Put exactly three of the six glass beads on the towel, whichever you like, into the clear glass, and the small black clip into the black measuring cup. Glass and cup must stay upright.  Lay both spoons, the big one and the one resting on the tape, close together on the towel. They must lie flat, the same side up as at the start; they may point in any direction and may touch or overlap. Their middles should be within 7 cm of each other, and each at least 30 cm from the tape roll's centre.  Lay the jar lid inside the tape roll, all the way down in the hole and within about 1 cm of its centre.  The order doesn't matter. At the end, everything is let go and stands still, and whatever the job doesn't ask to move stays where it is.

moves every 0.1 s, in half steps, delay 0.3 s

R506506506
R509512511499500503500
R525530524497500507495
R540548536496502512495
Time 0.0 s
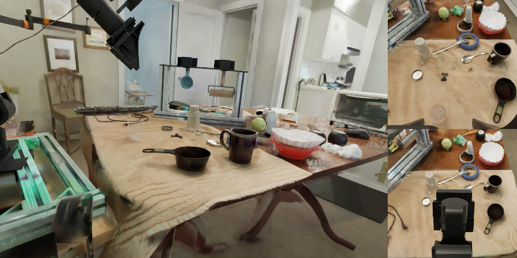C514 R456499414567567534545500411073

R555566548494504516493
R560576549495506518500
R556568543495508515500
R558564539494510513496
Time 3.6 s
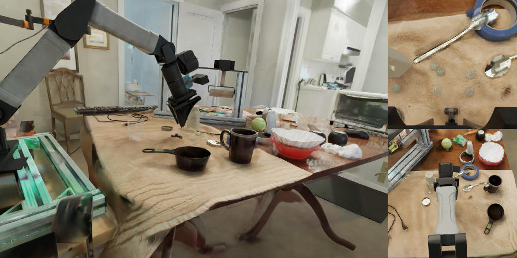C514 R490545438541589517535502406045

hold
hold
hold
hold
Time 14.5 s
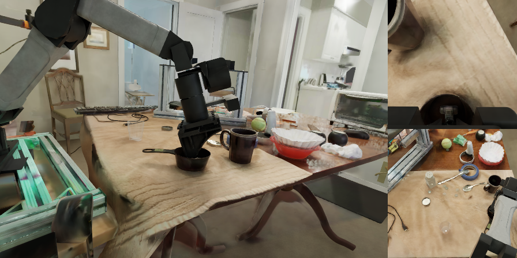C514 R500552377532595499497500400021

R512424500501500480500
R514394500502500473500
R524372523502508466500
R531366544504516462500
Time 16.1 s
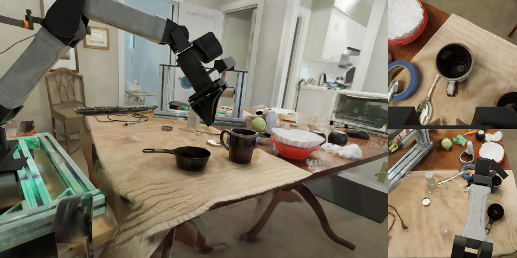C514 R515536408560579486455519412024

R544522529508544479500
R535524506505536485500
R525524494501528490500
R512526485497520495500
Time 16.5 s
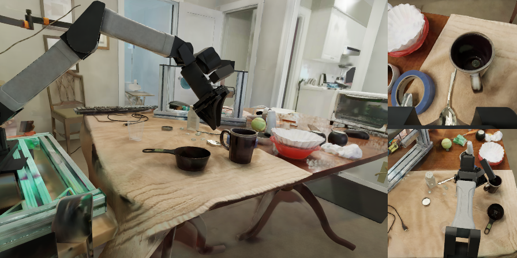C514 R522541419564573477441528425024

R507526486496516498500
R507524488496512498500
R508518490496512498500
R509516487496510498500
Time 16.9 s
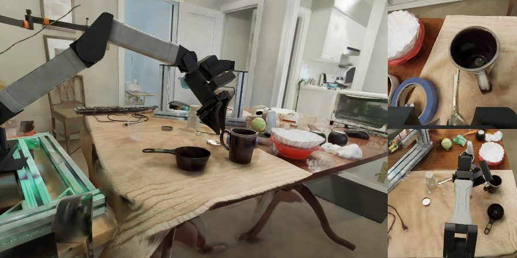C514 R525545419564572473435531430024

R507514486496510498500
R505516482496510500500
R506514484496508500500
R503512486496508500500
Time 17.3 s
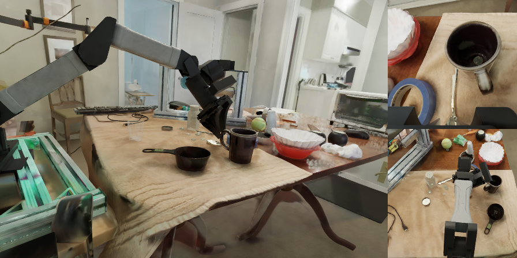C514 R526547419563572472434530431024

R499510487496508500500
R497508485496508500500
R497508485496508500500
R497508485496508500500
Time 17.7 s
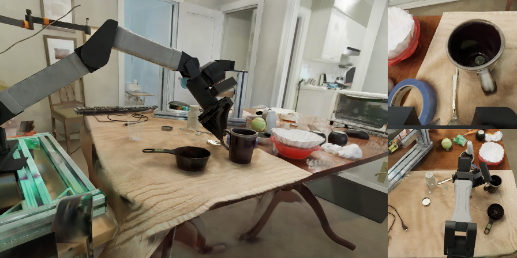C514 R527548419563572472434531431024

R497508488496506500500
R496508491
R496508493
R495508496
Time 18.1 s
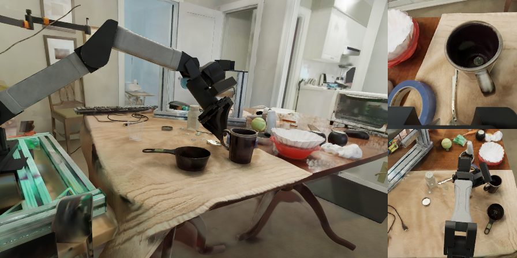C514 R527548419563571470433530432024

R496508498
R494510499
R494508499
R497506499
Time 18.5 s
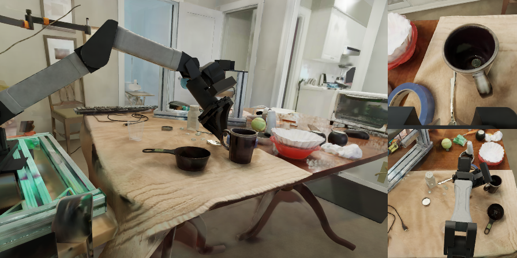C514 R527548418563571468432530433024

R497504499
hold
hold
hold
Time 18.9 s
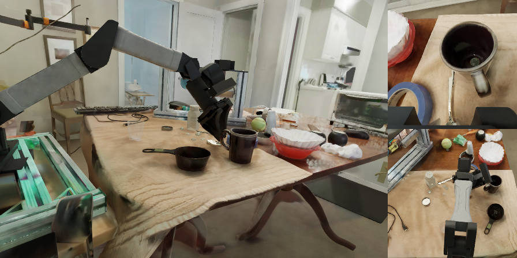C514 R526549418562571468432529433024

R504494502
R504494502
R507498500
R513500499502496496500
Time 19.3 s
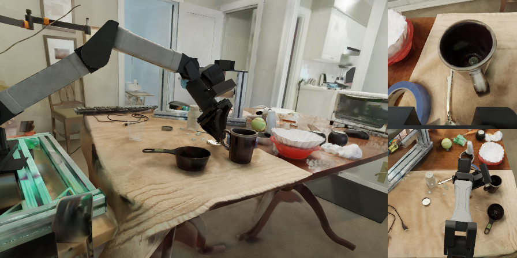C514 R526550418562572468432528433024

R521504499502494496500
R527510497504494495500
R527508497504494495500
R529508498504494495500
R531504499506494494500
R529498505505494492500
R529494505506494491500
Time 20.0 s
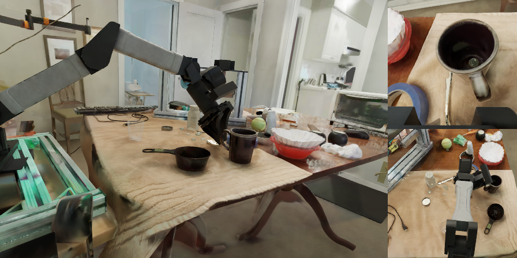C514 R527552416561572467432527432024

R529490505506494491500
R527494504506496494500
R523498502505496497500
R521496503505496497500
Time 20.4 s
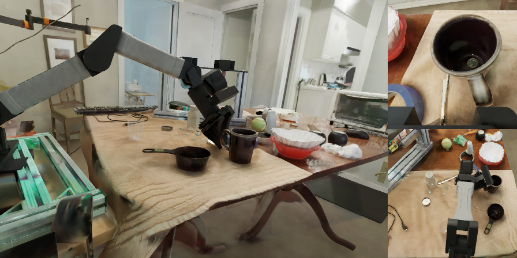C514 R528554415561572467432527431024

R517496501505496497500
R514496500503496498500
R514496500503496498500
R514496500503496498500
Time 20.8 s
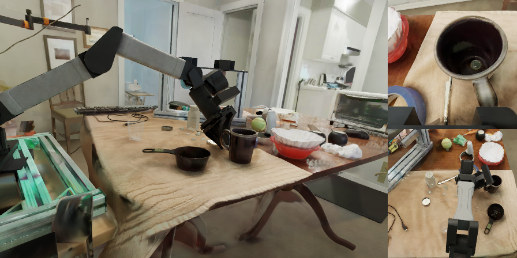C514 R529555415562572468433527431024

R514496500503496498500
R512496500
R508496502
R507496503
R505496504
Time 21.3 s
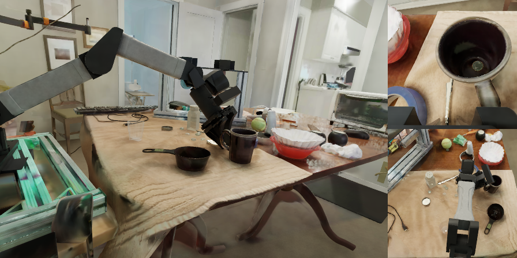C514 R530555415562572469433528431024

R505496504
R503496505
R504496502
R502498503
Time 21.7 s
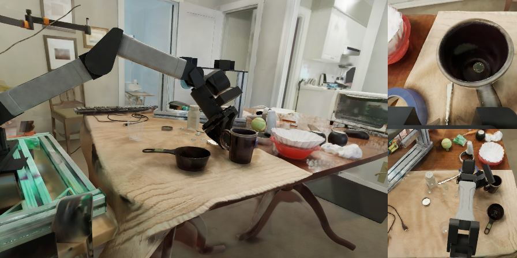C514 R530555415562572470434528430024

hold
hold
hold
hold
R498498501502500499476
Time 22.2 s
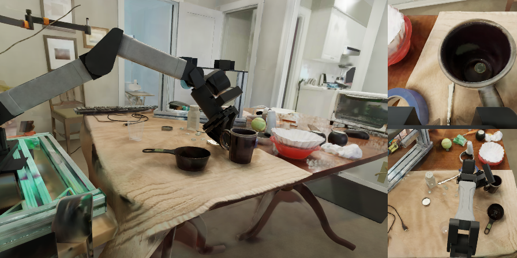C514 R531554415563572470434529430024

R498498501500500500476
R498500501500500500490
R497500499500500500496
R497500499500500500496
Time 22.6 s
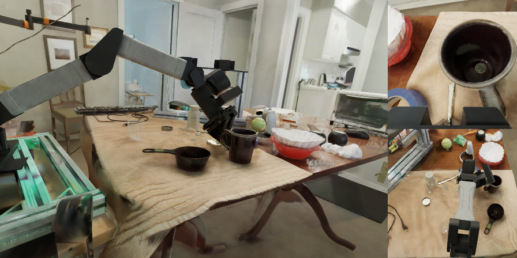C514 R531554415563571470434529430004

R497500499500500500496
hold
R494500499
R494500499
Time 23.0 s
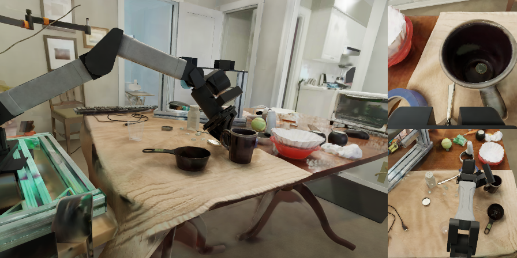C514 R531554415564571470434529431004

R492500498
R492500498
R492500498
R494476499500500500496
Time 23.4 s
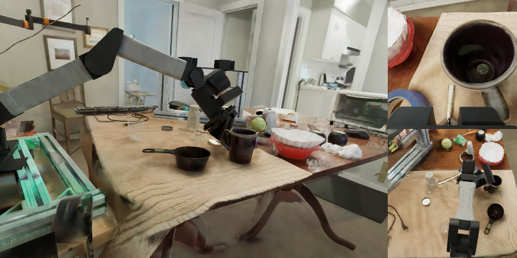C514 R532554416564571471435531431004

R498452501502500496496
R497416509505500490496
R494382516506500484496
R472354542510498479496
R479364537510500479496
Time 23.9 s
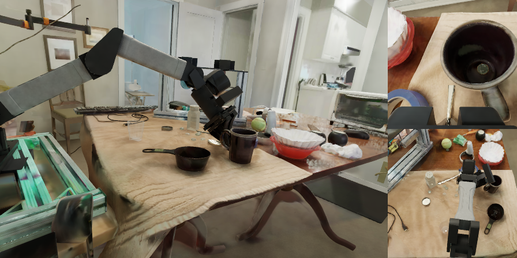C514 R531554416564571470435530431004

R462362560511498476496
R451394567510500482496
R434424564509502487496
R435436558509504487496
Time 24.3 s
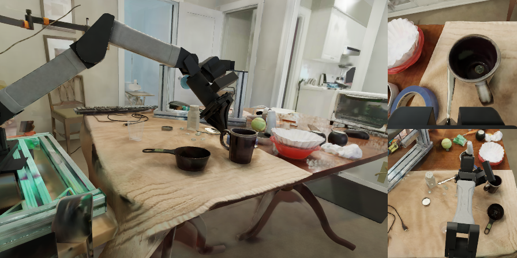C514 R527540419568568474437536431004

R435446547506506487496
R437444538506508484496
R443442537508510483496
R447438539510508479496
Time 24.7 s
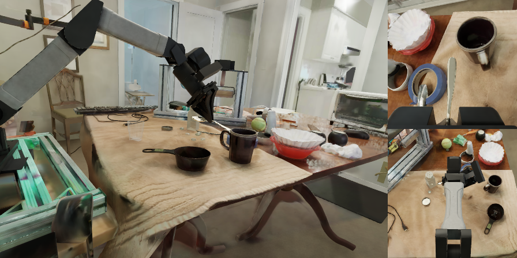C514 R514538429567570477439535429004

R445440540512508478496
R441446538511508481496
R443448541511508481496
R443452541513508480496
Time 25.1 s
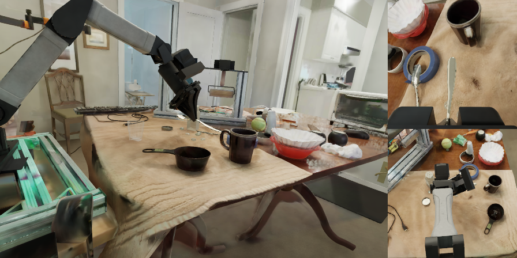C514 R500539434566571477438534430004

R439456539511508481496
R463452528511508481496
R466452529511510481496
R459456529513510482496
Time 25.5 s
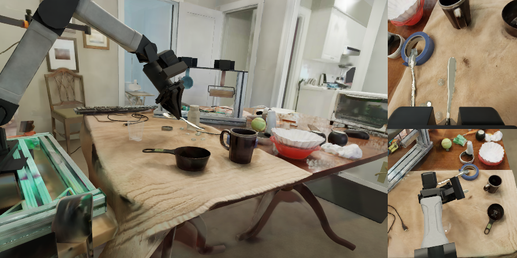C514 R486539439566572477438535430004

R442464528511508484496
R453462527509506485496
R453470527507506488496
R453478523505508490496
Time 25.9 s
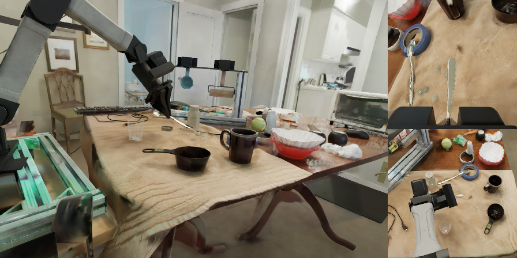C514 R477540443567571478438538432004

R438490518502508492496
R445490514500508493496
R448496512498506494496
R459500507497508495496
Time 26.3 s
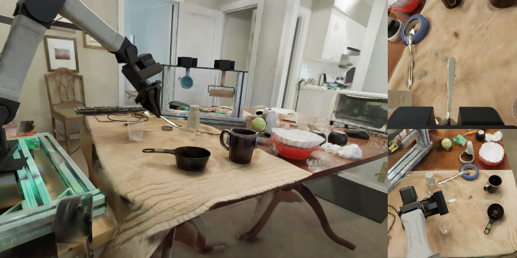C514 R468542448567571479438539432004

R463506502495508496496
R472504504495506496496
R483512499493506497496
R494520494491506497496
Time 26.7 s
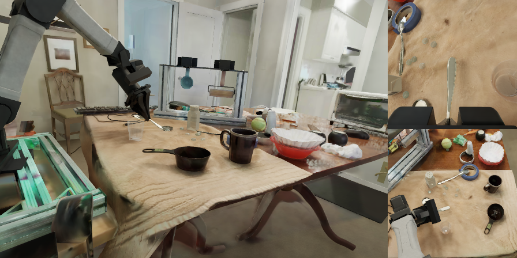C514 R459546450566572478437537432004

R499524491489506498496
R499528491487504499496
R497526492487502499496
R497520495489502498496
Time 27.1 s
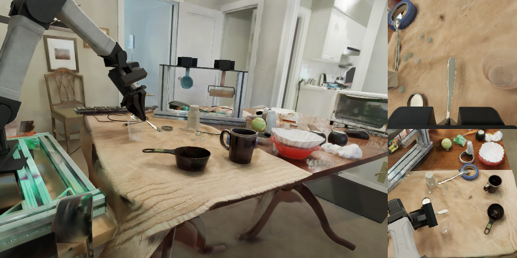C514 R456547450565572477436536432004

R500518496489502498496
R502518496489502498496
R506518494490502499496
R505512497492502498496
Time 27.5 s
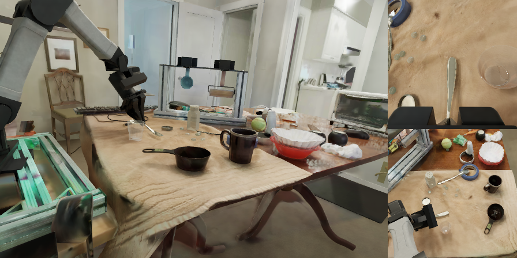C514 R456551450564572474435533432004

R506504498493502497496
R506502498493502497496
R506502498493502497496
R506502498495502496496
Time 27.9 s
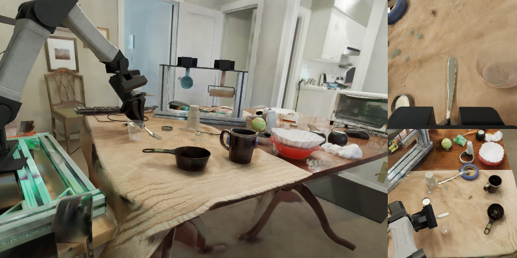C514 R455553449563573473434531431004

R507502500495502496496
R507498500495502496496
R507494503
R504492507
R504492507
